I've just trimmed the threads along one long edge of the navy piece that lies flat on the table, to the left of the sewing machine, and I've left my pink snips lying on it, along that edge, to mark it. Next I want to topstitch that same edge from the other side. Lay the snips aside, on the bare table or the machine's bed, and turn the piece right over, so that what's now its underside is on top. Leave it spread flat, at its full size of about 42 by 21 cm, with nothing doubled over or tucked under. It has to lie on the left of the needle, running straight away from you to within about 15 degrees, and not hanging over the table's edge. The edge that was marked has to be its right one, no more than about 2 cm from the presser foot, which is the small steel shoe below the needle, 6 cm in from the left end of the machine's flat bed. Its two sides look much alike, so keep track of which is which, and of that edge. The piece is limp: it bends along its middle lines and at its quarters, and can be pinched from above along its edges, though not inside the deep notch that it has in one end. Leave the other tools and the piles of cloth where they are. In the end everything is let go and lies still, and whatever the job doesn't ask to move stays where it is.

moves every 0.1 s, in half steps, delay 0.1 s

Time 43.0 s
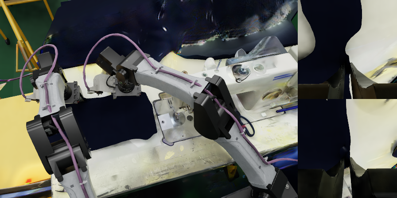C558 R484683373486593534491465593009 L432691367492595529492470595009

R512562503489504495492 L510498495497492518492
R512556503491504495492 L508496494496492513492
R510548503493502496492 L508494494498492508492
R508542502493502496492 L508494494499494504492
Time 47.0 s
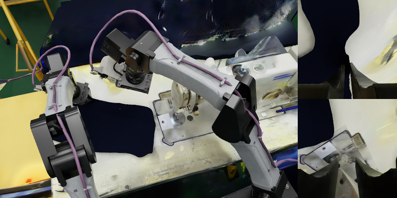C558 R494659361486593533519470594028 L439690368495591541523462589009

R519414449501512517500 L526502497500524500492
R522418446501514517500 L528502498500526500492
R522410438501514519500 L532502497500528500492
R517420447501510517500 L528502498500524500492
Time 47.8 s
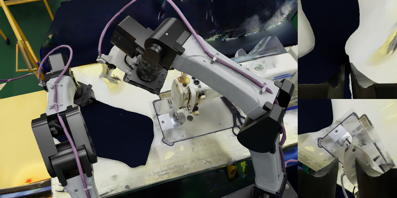C558 R502639347481592533534474590028 L443690367502591541538462584009

R534422462502516521500 L546500507502530499492
R547424466500522523500 L557500506502536499492
R556428466500522523500 L560500507503536497492
R569436476498526522500 L573500508506542495492
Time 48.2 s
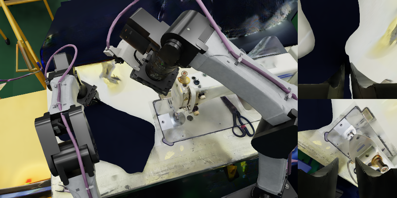C558 R506631342477591535541477588028 L448690367507591540547461579009

R584450489496532520500 L581500509506544495492
R580466496495532517500 L577500508504542495492
R580472498495530517500 L581502507504544495492
R582474498495530517500 L583502509504544493492
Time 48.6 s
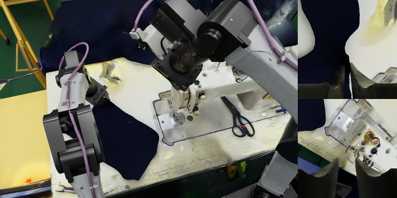C558 R518625342475590537556483581028 L457689367515590540560459569009

R579472502497530518500 L579506508504542493492
R579470502496530520500 L583512507504544493492
R580472502496530520500 L586520506502546492492
R577476501497526518500 L580526504500542494492
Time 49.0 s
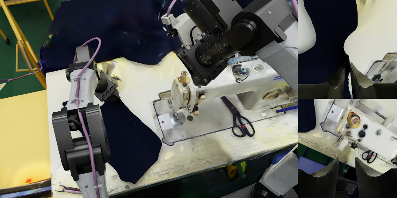C558 R534621344475589538571490569028 L469686369525589539572456554009

R577478499498526516500 L588530506500540492492
R579482500498526514500 L593528508501540490492
R577484499499524512500 L591526508499536489492
R573488498500520508500 L597526509500532485492
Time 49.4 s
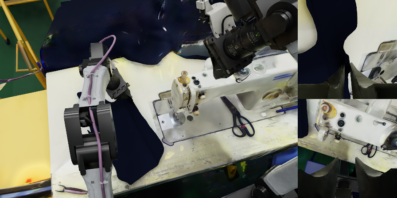C558 R545619347475588541581496558028 L479687371532588536579454541009

R573490500501518504500 L599526512501526484492
R570494501499516502500 L599526512501524484492
R554494499501510502500 L583526509500520485492
R545494496502508501500 L573524508498516487492
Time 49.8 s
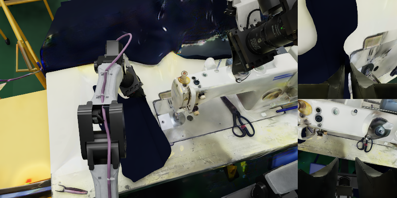C558 R557619349479588543588498547028 L492687373541585533581450531009

R541494493502506501500 L564524508498514487492
R540492493502506501500 L560526509498512487492
R536492492504506501500 L557528504495512488492
R527492491 L551528502495510490492
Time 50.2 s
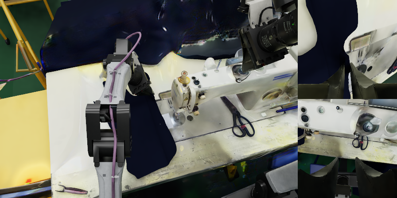C558 R565619351482588544591498541028 L501687375546583533580446524009

R522492490504502501500 L544526500495508490492
R519492491 L540526497495506490492
R519492491504502501500 L538528498495506490492
R519492491 L540528499494508492492
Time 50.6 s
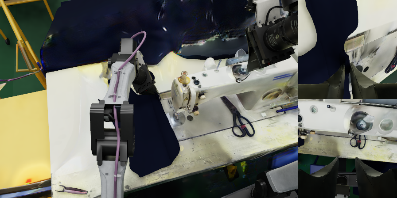C558 R567619352483588544592499539028 L504686375548582532580444522009

R517494490504502501500 L542530500494508492492
R513494489 L536528498494506492492
R508494488 L528528496494506492492
R503492488 L526526497494504492492
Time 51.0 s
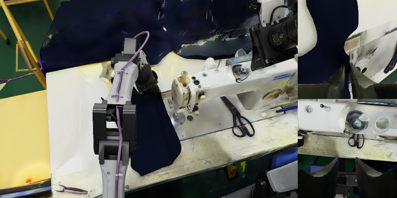C558 R570619352483588544593499537028 L506687376549581532580444521009

R503492488 L526526497494504492492
R503492488 L526528497492504491492
R503492488 L524526496492504491492
R503492490 L523522494493504494492
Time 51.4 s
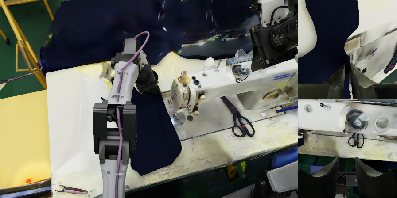C558 R570619352483588545593499538028 L507688376550581531580443521009

R502494494 L517514492495502496492
L508510494
L499510498
L492508500
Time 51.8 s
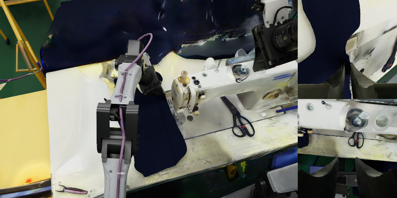C558 R570618350483587546592498538028 L510689376553580529578441521009

L492508500
L492506500
L492506500
L492506500
L494504500
L496504501
L496504499
L496504501
L496502499
L498502499
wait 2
L498502499500500500515
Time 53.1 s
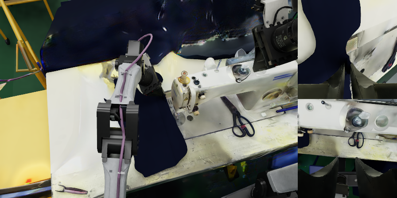C558 R570618350483587546592498538028 L510690376553580528578441521009

L498502499500500500515
L498502499500500500512
hold
hold
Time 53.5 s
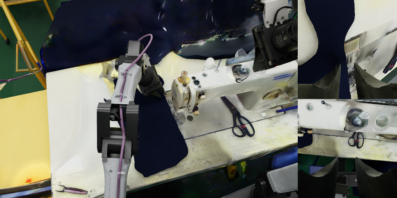C558 R570618350483587546592498538028 L510690376552581528579442521023

L502498499
L481456494
L460414493
L431386488510500503500
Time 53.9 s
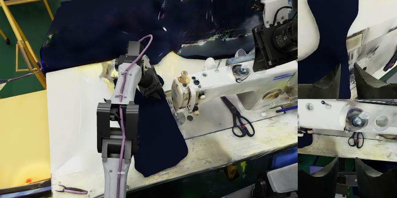C558 R570618350483587546592498538028 L509690372551583523579444525023

L407372492521498508500
L404390470517498513500
L415398463520500518500
L424412459519500520500
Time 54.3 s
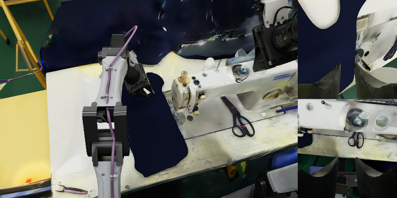C558 R570618350483587546592498538028 L496678368548584524581447526023

L444434469516500515500
L440440470514498517500
L431442464513498518500
L423434457515496521500
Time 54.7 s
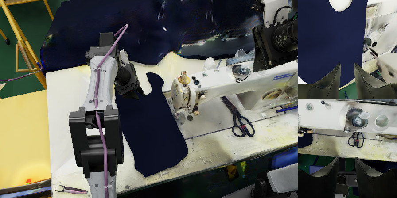C558 R570618350483587546592498538028 L487673360541588526585453525023

L436434469516498517500
L434434469516498517500
L432438460513498518500
L423440449512496522500
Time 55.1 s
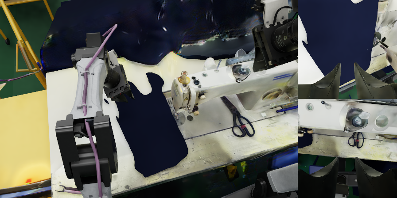C558 R570618350483587546592498538028 L478667354534590528587459525023

L438442463513496518500
L438440461513498518500
L436442455511498520500
L424442447510496522500
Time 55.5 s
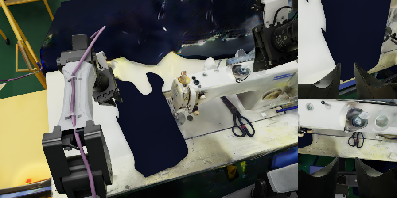C558 R570618350483587546592498538028 L469663348527591530590465526023

L436446461511496520500
L437446459513498520500
L437448453511498520500
L428446446510498522500
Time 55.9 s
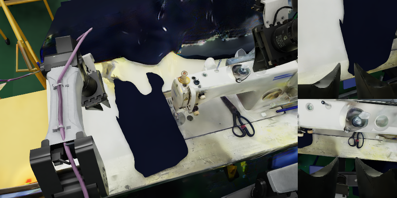C558 R570618350483587546592498538028 L461659342520592532592471527023

L439448458511498520500
L448450462509498519500
L456458464508500517500
L457460467508498515500
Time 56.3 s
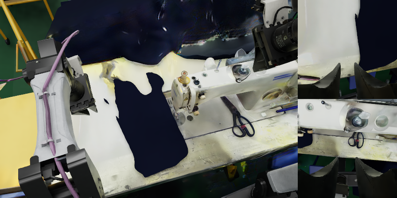C558 R570618350483587546592498538028 L452654336512593534593477528023

L461460470509498513500
L467460472509498513500
L472464475507498510500
L476466476507498510500
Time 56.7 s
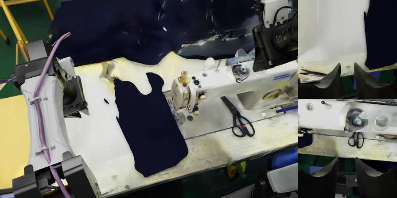C558 R570618351483587546592498538028 L448653333509593535594481529023

L477466479507498510500
L479466479507498510500
L479464477508498509500
L481468480506498508500
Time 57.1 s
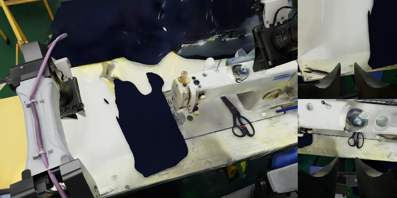C558 R570618351483587546592498538028 L446651332507593535594482528023

L486470483507498506500
L491472489507500506500
L491470489509500507500
L491470489509498507500
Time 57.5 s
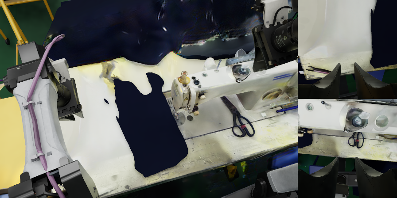C558 R570618351483587546592498538028 L444651330506594535594483528023

L493472490507498506500
L494474492507498506500
L497486497
L497496497
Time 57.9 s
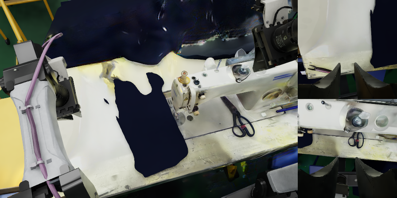C558 R570618351483587546592498538028 L444648329504592538595484528023

hold
hold
hold
hold
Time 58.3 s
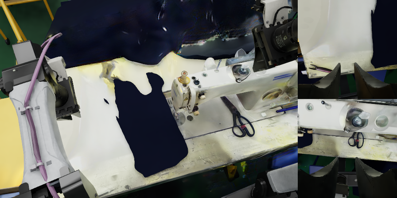C558 R570618351483587546592498538028 L443648329503592538595485529023

hold
hold
hold
hold
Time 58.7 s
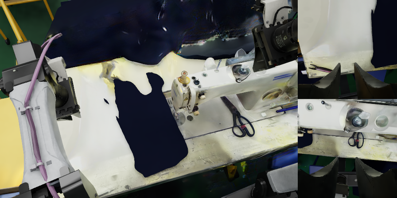C558 R570618351483587546592498538028 L444648329503593538595485529023

hold
hold
hold
hold
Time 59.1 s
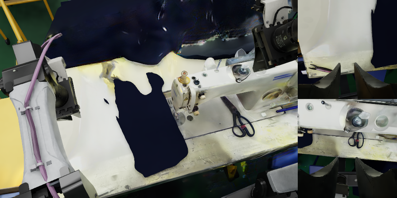C558 R570618351483587546592498538028 L444648329503593538595485529023

hold
hold
hold
hold
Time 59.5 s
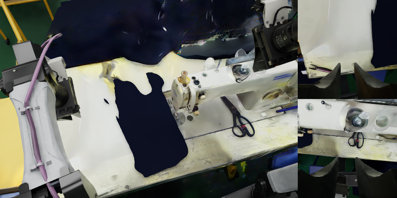C558 R570618351483587546592498538028 L443648329503592538595485529023

done
